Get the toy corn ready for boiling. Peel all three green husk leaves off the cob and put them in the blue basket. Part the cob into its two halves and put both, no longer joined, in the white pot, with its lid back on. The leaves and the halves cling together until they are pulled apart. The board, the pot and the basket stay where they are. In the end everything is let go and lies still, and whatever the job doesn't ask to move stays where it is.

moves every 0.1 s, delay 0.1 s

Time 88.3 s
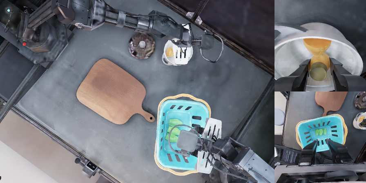C585 R543680229466594510526499597029 L549725312530595498504500600034

hold
hold
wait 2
L500500500500500500514
L500500500500500500510
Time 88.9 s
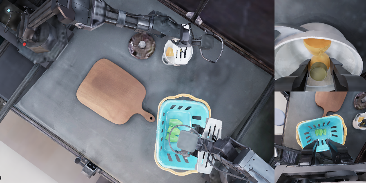C585 R543680229466593510526499597029 L549725312530595498504500600037

L500500500500500500506
hold
hold
hold
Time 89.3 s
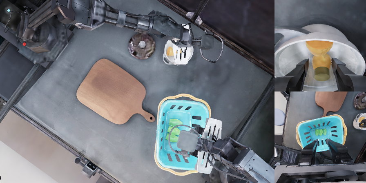C585 R543680229466593510526499597029 L549725312530595498504500600043

L500487500
L500475500
L501455500
L504434499
